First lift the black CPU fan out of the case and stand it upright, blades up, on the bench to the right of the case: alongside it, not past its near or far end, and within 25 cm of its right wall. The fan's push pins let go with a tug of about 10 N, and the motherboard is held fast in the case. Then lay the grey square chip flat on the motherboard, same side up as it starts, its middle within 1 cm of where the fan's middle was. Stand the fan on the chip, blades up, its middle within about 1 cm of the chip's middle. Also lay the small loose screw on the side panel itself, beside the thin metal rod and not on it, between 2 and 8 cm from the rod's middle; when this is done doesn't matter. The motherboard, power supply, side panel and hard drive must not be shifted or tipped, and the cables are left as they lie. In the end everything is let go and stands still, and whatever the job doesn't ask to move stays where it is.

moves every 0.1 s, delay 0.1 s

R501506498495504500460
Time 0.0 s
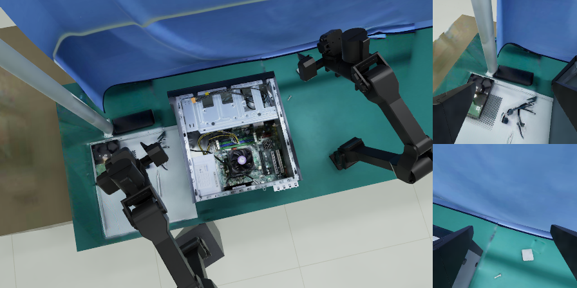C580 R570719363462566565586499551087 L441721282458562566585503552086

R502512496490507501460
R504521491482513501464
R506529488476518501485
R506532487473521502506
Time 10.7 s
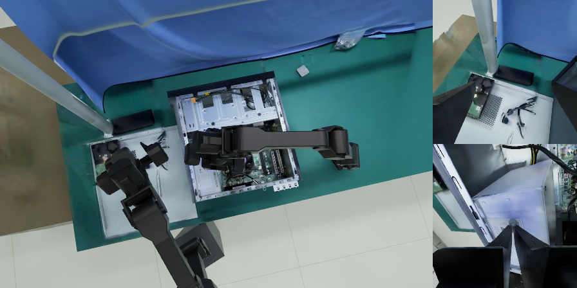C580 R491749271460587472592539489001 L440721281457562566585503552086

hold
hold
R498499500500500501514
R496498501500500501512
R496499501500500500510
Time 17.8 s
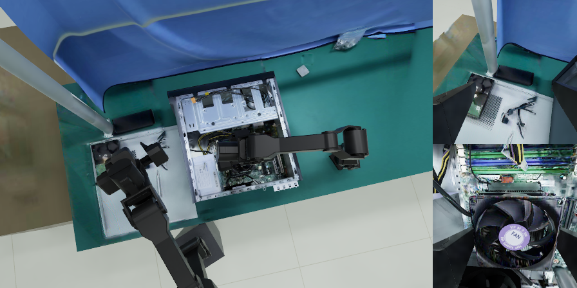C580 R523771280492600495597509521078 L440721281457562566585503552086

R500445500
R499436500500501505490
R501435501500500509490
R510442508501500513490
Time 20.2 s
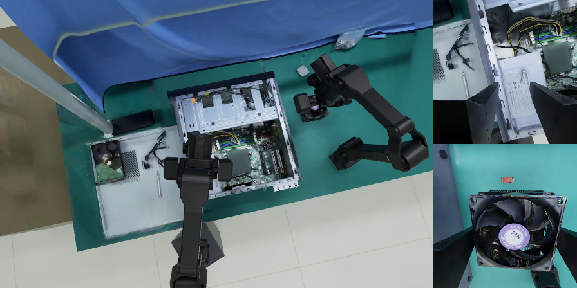C580 R586768327492599494597509522078 L491735271495597524599507493034

R500521500 L508519499492507498500
R500508501 L503508499497503499500
R501503500 L501504500
hold
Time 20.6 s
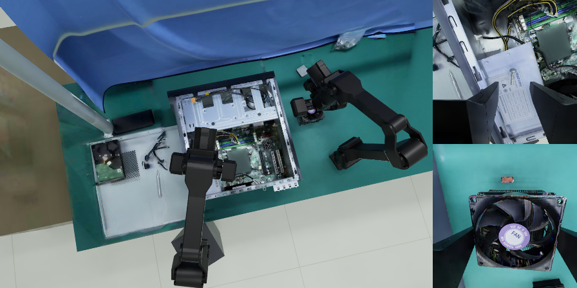C580 R586776326492600494597509522078 L494742271499599514599504484034

hold
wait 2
R500502500
R499504500
R500505500
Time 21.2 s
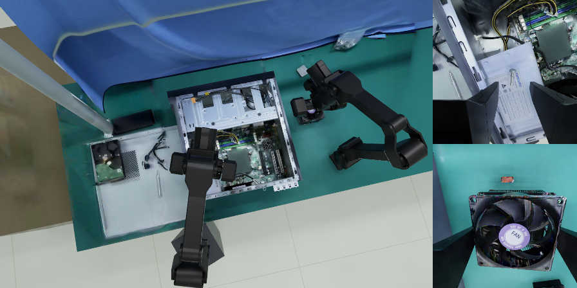C580 R586776327492600494597509522078 L494742271499599514599504483034

R500504499
R500503500
R501504500
R500505500
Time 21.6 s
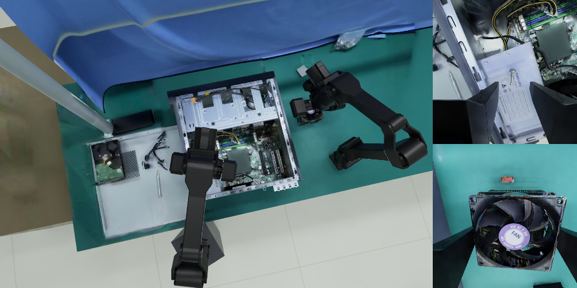C580 R586778327492600494597509522078 L494742271499599514599504483034

R500505499
R500503500
R501503500
R501504500
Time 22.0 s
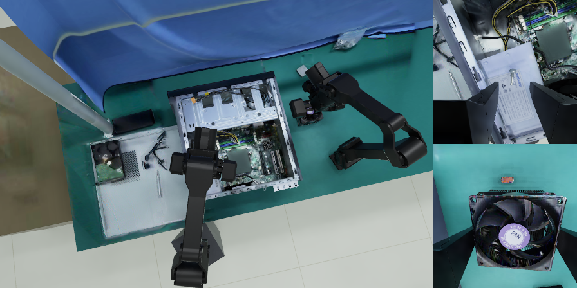C580 R586779326492600494597509522078 L494742271499599514599504483034

R500505500
R500506499
R500500500
R500500500500500500490
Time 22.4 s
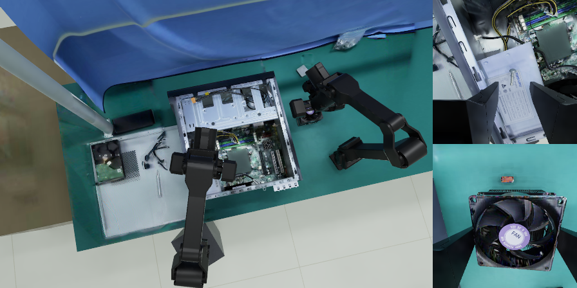C580 R586779327492600495597509522078 L494742271499599514599504483034

R500500501
R500499499
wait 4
L500502500498501500488
L500504500497502500488
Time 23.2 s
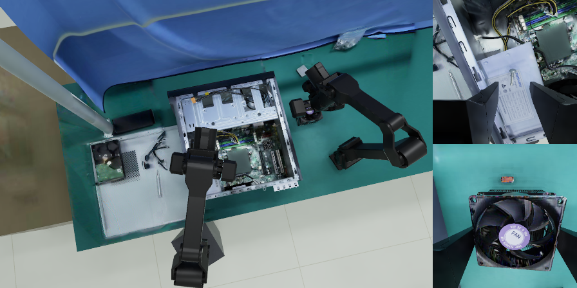C580 R586779327492600495597509522078 L494742271499599514599504483029

L499505501497502501500
L499504501497502501500
L500504501498502501500
L500504500498502500500
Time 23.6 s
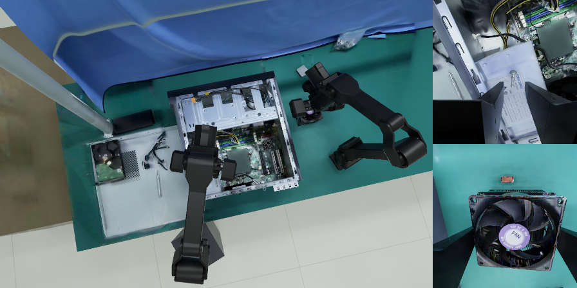C580 R586779327492600495597509522078 L494743271499599510598503481023

L500505501497502500500
L500505501497503501500
L499504500498502501500
L499503500
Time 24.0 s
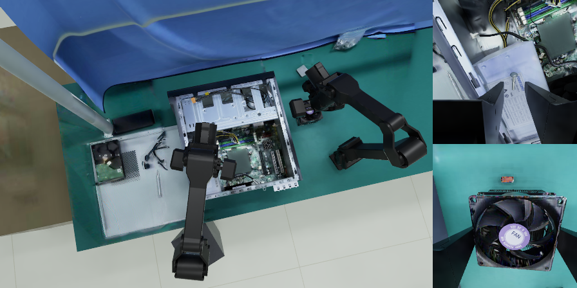C580 R586779327492600495597509522078 L494745271498600507597503478023

L500504500499500500500
L501505500
L500506500498500500500
L500504500
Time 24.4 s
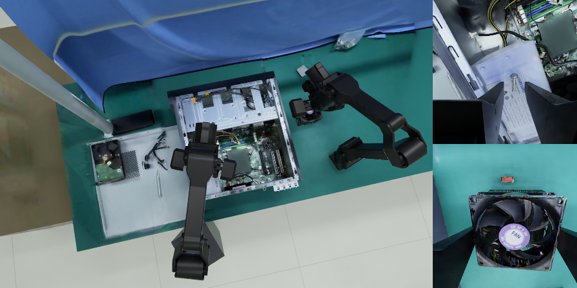C580 R586779327492600495597509522078 L494747271498600506597503477023

L500504500
L500504499
L500505500
L500500500
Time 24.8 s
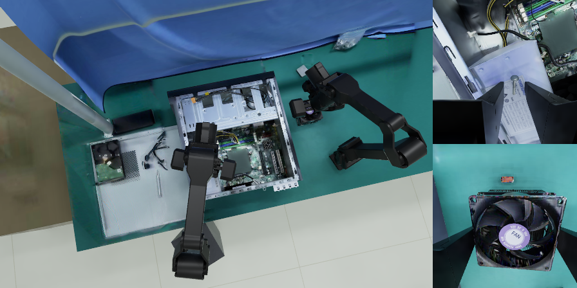C580 R586779327492600495597509522078 L494748271498600506597503477023

L500500500
hold
hold
hold
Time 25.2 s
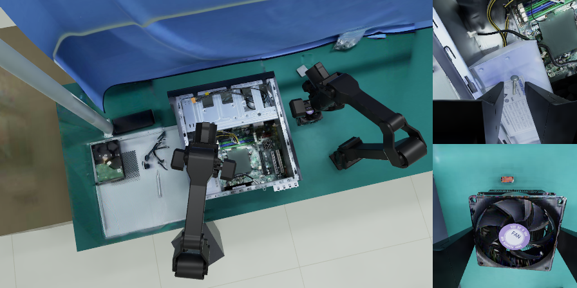C580 R586779327492600495597509522078 L494748271498600505597503477023

R500500500500500500514 L500500501501500500477
R500500500500500500509 L500500500501500500477
R500500500500500500509 L500501499500500500491
hold
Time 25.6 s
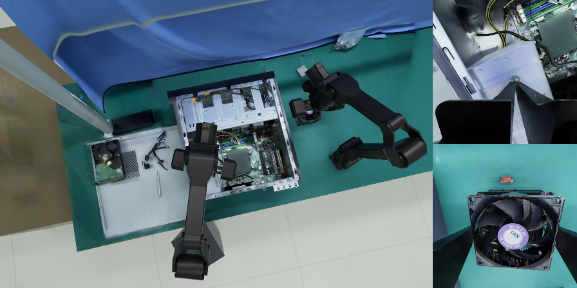C580 R586779327491600495597509522086 L494748271499600506597503477001

hold
hold
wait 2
R500493500 L500494500502500500499
R500486500 L500487500503500500499
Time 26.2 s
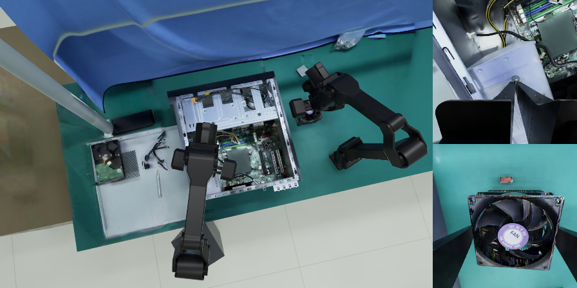C580 R586779327491600495597510522086 L494748271499600506597503477001

R500476502501498500500 L494475500509500499499
R500469502502496500500 L489467498514500499499
R500472516505493500476 L472474493511500501499
R501479528506490500476 L458486490507500502499
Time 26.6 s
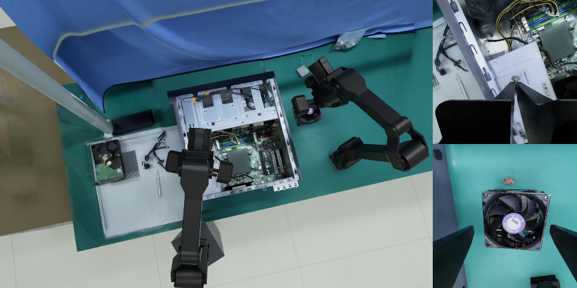C580 R585769328491600497596509525079 L490739271498598518597506478001

R503491547507488499490 L443495486503500503499
R502499560508487499510 L438498483501500504499
R502505568509487499500 L436503483498500504499
R502506570509486500500 L437507483496500503499
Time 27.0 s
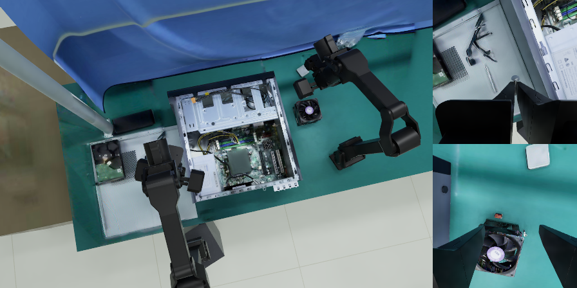C580 R586766348492600505591505542061 L467737265495598521597510479001

R502513555508488500500 L443521484491500499499
R502520541506490499500 L449533486488501495499
R500534525503495500500 L464546490490501494499
R501544518 L475552494495500496499
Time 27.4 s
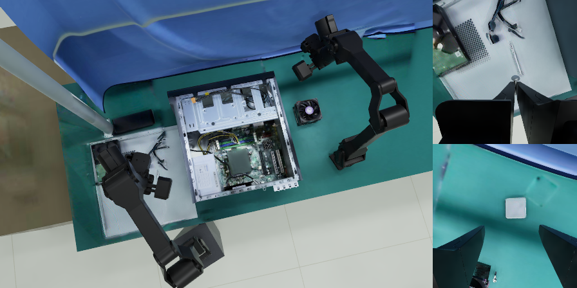C580 R586773369490599513583501555061 L445746258498600509597504477001

R501537508 L489561498
R501524502 L495565499
R500511500 L500559500
R500504499 L500551501
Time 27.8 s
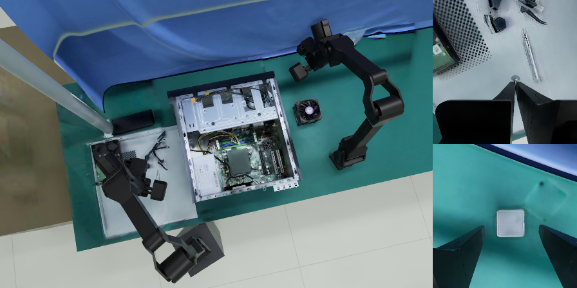C580 R586785372490599514583501556061 L441771257501600505597500478001

L500535501
L500522501
L500509501
L501503500
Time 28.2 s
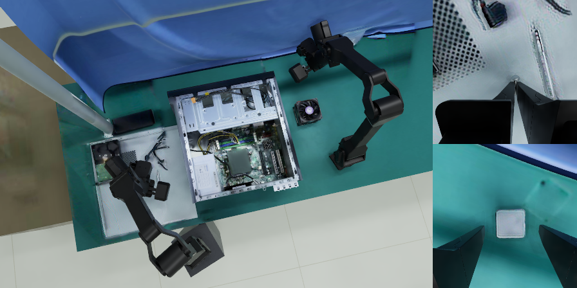C580 R586785372490599514583501556061 L441784256501600505597500477001

hold
hold
R500502500500500500495
R500505499499499500495 L500501501
R500506499 L500501501
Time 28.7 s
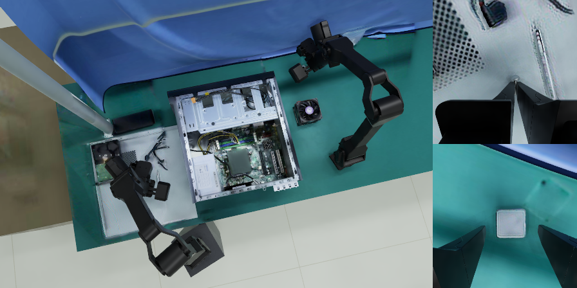C580 R586786372490599514583501556056 L441784256501600506597500477001

R500505500 L500501500
R500505500 L500502500
R500504500500499500500 L500503500
R501505499 L501503500
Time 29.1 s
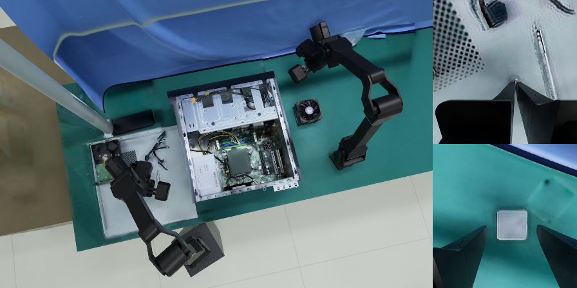C580 R586787372490599513582501557056 L441785256501600506597500477001

R501505500 L500502500
R500504500
R500504500 L500502499
R500504500 L501503499
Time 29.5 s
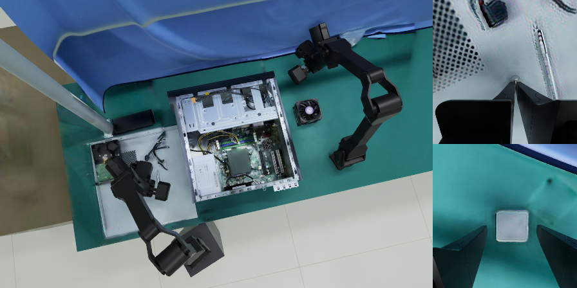C580 R586789372489599513582501557056 L441785256501600506597500477001

R501505500 L500502500
R501505499 L500502500
R500504500
R500504500
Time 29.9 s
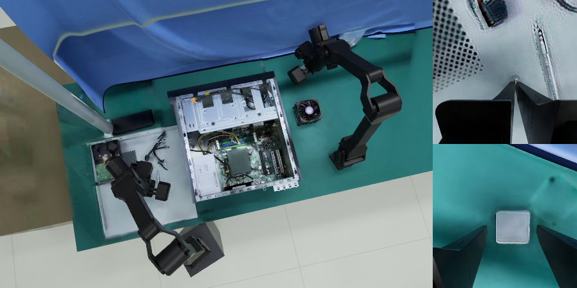C580 R586790371489599513582501557056 L441786256501600506597500477001

R500500500
R500500500 L500500500
hold
hold
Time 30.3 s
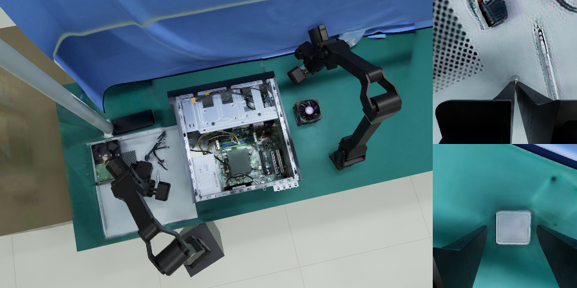C580 R586791371490599513582501557056 L441786256501600506597500477001

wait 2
R500502500
R501504500
R501505500
R500500500
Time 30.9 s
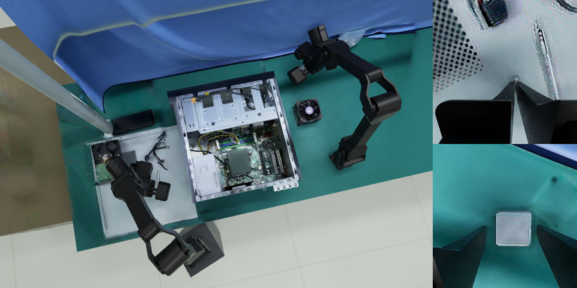C580 R586791371489599513582501557056 L441786256501600506597500477001

R500500500
R501500500
R501499499
hold
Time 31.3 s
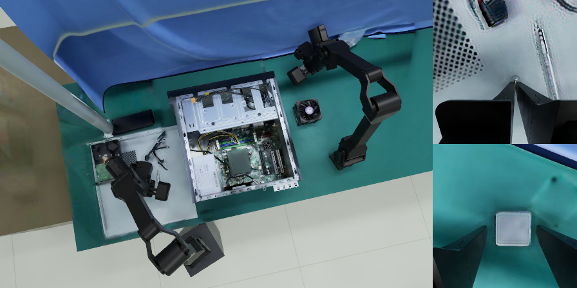C580 R586791371489599513582501557056 L441786256501600506597500477001

R500500499500500500460 L499500500500500500521
R500499500500500500460 L500500500500500500521
R500493499500500500460 L501494500500500500517
R501487498500500500466 L499490500
